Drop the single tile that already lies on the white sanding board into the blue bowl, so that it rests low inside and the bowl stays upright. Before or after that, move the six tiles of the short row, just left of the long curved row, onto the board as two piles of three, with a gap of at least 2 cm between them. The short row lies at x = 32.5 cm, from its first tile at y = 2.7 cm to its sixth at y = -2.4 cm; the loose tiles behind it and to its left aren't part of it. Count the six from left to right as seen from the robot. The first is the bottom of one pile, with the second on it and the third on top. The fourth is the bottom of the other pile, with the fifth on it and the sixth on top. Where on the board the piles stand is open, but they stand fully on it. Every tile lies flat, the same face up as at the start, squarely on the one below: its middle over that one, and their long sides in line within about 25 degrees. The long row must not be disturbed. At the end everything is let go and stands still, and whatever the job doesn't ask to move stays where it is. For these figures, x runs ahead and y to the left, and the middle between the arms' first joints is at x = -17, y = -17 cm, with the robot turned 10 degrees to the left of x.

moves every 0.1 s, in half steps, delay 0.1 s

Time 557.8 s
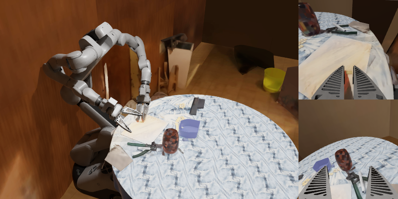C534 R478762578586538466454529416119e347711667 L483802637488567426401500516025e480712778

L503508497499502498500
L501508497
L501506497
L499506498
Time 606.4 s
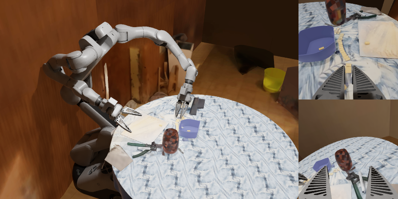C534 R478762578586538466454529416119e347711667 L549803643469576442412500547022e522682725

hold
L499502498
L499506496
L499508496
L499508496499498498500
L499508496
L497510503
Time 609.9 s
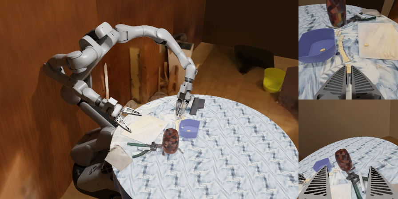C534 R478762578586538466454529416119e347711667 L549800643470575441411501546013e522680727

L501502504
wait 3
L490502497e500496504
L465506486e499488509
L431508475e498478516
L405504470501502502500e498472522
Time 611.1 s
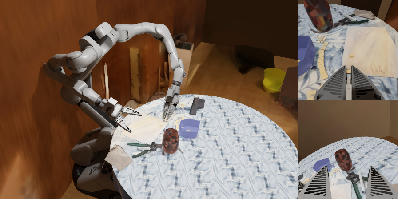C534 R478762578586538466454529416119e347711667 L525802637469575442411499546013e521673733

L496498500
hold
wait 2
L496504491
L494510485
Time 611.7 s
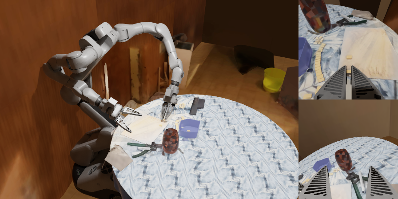C534 R478762578586538466454529416119e347711667 L523802637469576442412500547013e521673733

L490514485
L494512490
L495508493
L498508494
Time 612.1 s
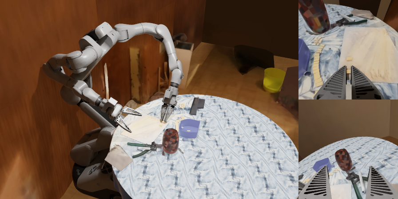C534 R478762578586538466454529416119e347711667 L522804635469576442412500547013e521674731

L499506496
L499504496
L501502497501500502514
L501500497501500502511
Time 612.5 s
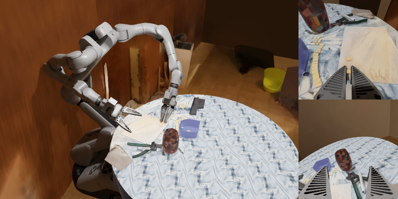C534 R478762578586538466454529416119e347711667 L522805634469576443412500547015e521674731

L499500496500498500505
hold
hold
hold
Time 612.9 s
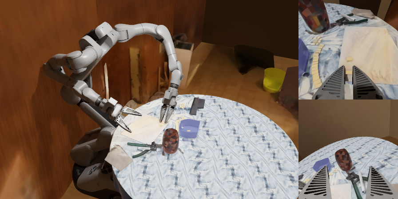C534 R478762578586538466454529416119e347711667 L522805634469576443412500547023e521674730

L501494502
L501488504
L508474514
L514464525
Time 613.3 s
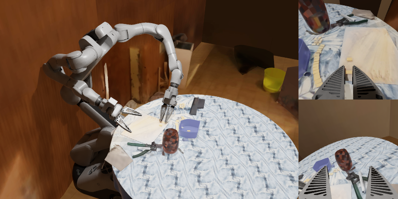C534 R478762578586538466454529416119e347711667 L522804634469576443412500547023e521674731

L513476517
L506492504
hold
hold
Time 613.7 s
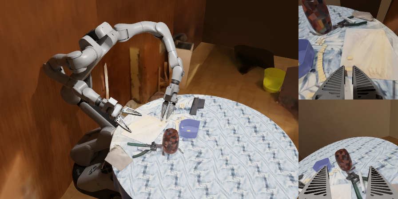C534 R478762578586538466454529416119e347711667 L524800637469576442411500546023e520671734

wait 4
L507502502e501504497
L527506503e503512490
L553510503e505522479
L568512504e508532469
L575512506e506538466
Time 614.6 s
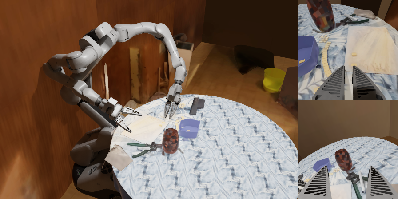C534 R478762578586538466454529416119e347711667 L531801638470576443412500547023e521673732

L573510506e505540464
L562508506e504538466
L546506504e502532471
L526504501496500501500e502524482
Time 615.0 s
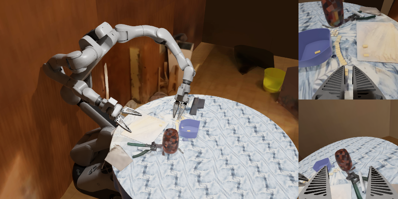C534 R478762578586538466454529416119e347711667 L546803641470576443412500547023e522679726

L507502497e501512491
L500498496
L499498496
L499498496
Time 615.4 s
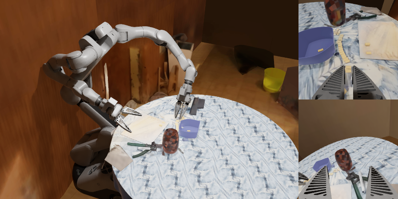C534 R478762578586538466454529416119e347711667 L548803641469576442412500547023e522682724

L499498496
L499498496
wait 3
L499502498
L499506498
L499508498
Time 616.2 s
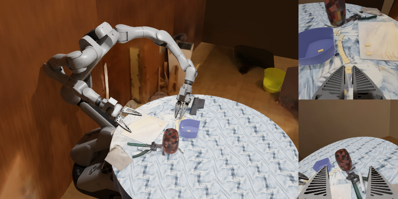C534 R478762578586538466454529416119e347711667 L548803641469575442412500547023e522682724

L499508498
L499508496
L499506496
L501506497
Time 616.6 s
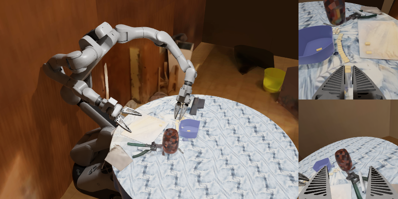C534 R478762578586538466454529416119e347711667 L547805641469575442412500547023e522683723

L503504497
L503502497
L501502497
L501500497
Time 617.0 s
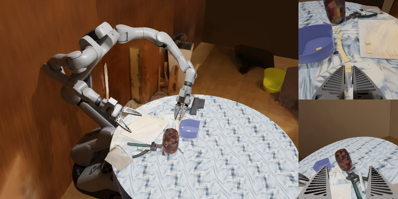C534 R478762578586538466454529416119e347711667 L547806641469575442412500547023e522684723

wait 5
L500500500
L499500503500500500495
L499500503500500500495
L498500501500500500494
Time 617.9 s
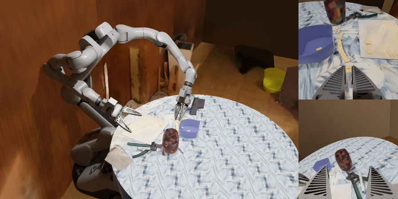C534 R478762578586538466454529416119e347711667 L547806641469575442412500547019e522684723

L498502501500500500494
L499502503500500500494
L501500502500500500495
L500500500500500500495
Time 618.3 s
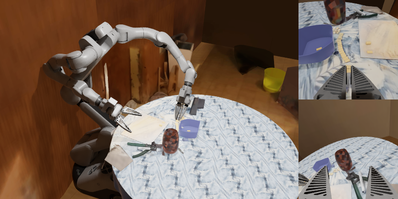C534 R478762578586538466454529416119e347711667 L547806641469575442412500547012e522684723

L498500501500500500495
L502498506500500500507
L506494510
L509488512
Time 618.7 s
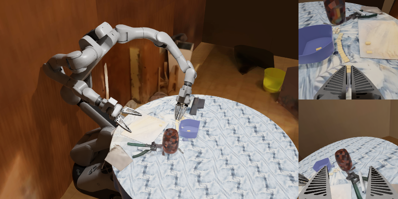C534 R478762578586538466454529416119e347711667 L547806641469575442412500547012e522684723

L509486514
L502476506
L496466500
L499476498
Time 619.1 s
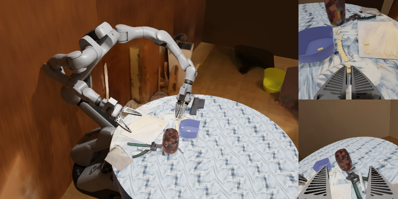C534 R478762578586538466454529416119e347711667 L548803643469575442412500547012e522682725

L503492501
hold
hold
hold
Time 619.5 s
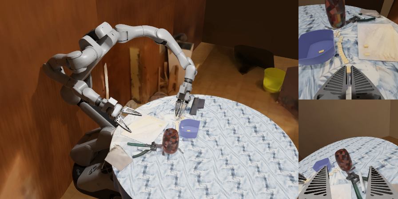C534 R478762578586538466454529416119e347711667 L547800642469575441412500547012e522679727

hold
L493502503e501496502
L470506501e499486513
L444504498503500501500e496478529
L422502498e494470541
L416498498e492470541
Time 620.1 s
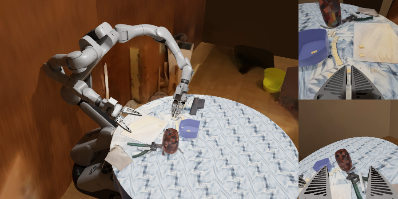C534 R478762578586538466454529416119e347711667 L539802642469576443412499547012e521677730

L422492498497500499500e491474538
L449488496e493480526
L480492497e497492510
L497496499
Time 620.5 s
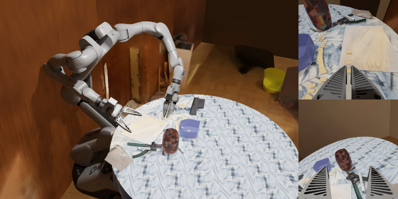C534 R478762578586538466454529416119e347711667 L526801642469575442412500547012e520672736

hold
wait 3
L497502493
L493504488
L490504485
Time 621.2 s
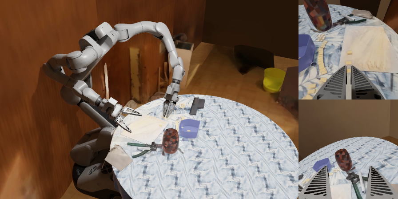C534 R478762578586538466454529416119e347711667 L526801642470576442411500546012e520672737

L490502485
L492502484
L492502484
L492500486
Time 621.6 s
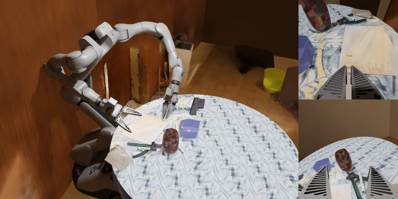C534 R478762578586538466454529416119e347711667 L524802639470576442412500547012e520672735

L493500488
L493500488
L493502488
L492500486
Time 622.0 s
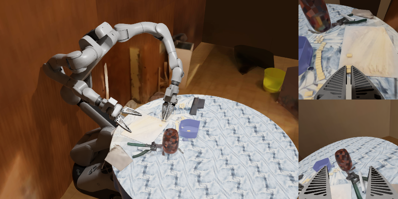C534 R478762578586538466454529416119e347711667 L524803638470576442412500547012e521672734

L493500488
L493500488
L493502488
L494500490
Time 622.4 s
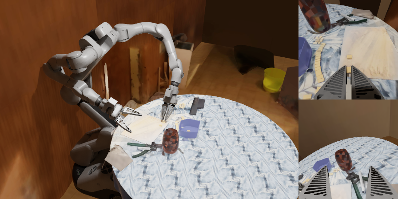C534 R478762578586538466454529416119e347711667 L523803636470576442412500547012e521673733

L495502491
L496502489
L496502489
L497502493
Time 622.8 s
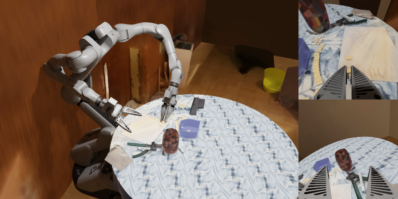C534 R478762578586538466454529416119e347711667 L522804635469576442412500547012e521673732

L500502496
hold
L500500496
L500498496
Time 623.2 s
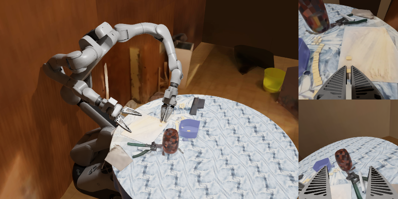C534 R478762578586538466454529416119e347711667 L522804635469576442412500547012e521674732

L500498496
hold
hold
L500500500500500500514
L501500502500500500511
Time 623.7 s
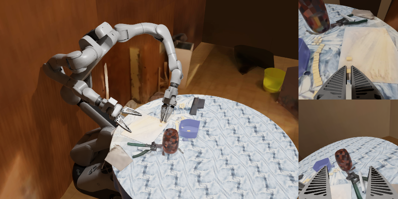C534 R478762578586538466454529416119e347711667 L522804635469576442412500547015e521674731

L501494502500500500505
L501488502
L506474515
L511464528
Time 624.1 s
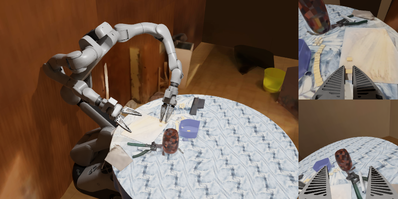C534 R478762578586538466454529416119e347711667 L522803635469575442412500547022e521673732

L512476521
L507492508
L500500504
L500500504
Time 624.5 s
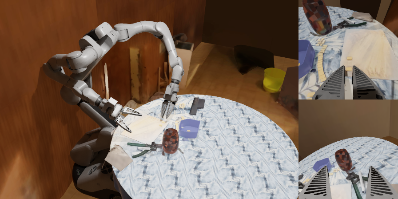C534 R478762578586538466454529416119e347711667 L524799637469575442411500546022e520670735

L500502504
L497502503
L497502503
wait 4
L509502501e500502496
L528506500e503510486
